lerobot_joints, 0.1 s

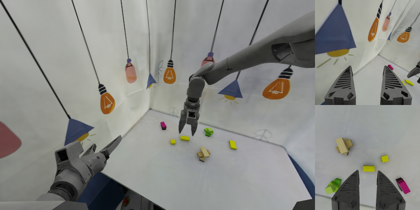R joints 44 -27 -143 -85 6 31 48, 367 -161 62, -1 1 -100, 25 97 0, 69. L joints 141 -17 -9 -167 -16 32 -12, 213 256 171, 93 -1 -38, 11 -95 30, 119. Base. Camera -117 24 588, 84 0 -55, -1 -100 -1
{"right_j1.pos": 44.1, "right_j2.pos": -27.3, "right_j3.pos": -142.6, "right_j4.pos": -84.8, "right_j5.pos": 6.4, "right_j6.pos": 30.7, "right_j7.pos": 48.0, "right_grip.pos": 58, "left_j1.pos": 140.7, "left_j2.pos": -17.2, "left_j3.pos": -9.3, "left_j4.pos": -167.1, "left_j5.pos": -16.0, "left_j6.pos": 31.6, "left_j7.pos": -11.6, "left_grip.pos": 99, "forward.pos": 0.0, "left.pos": 0.0, "turn_left.pos": 0.0}

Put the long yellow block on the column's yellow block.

{"right_j1.pos": 43.8, "right_j2.pos": -27.2, "right_j3.pos": -142.6, "right_j4.pos": -84.9, "right_j5.pos": 6.6, "right_j6.pos": 30.1, "right_j7.pos": 48.0, "right_grip.pos": 59, "left_j1.pos": 140.7, "left_j2.pos": -17.2, "left_j3.pos": -9.3, "left_j4.pos": -167.1, "left_j5.pos": -16.0, "left_j6.pos": 31.6, "left_j7.pos": -11.6, "left_grip.pos": 99, "forward.pos": -0.2, "left.pos": -0.2, "turn_left.pos": 0.0}
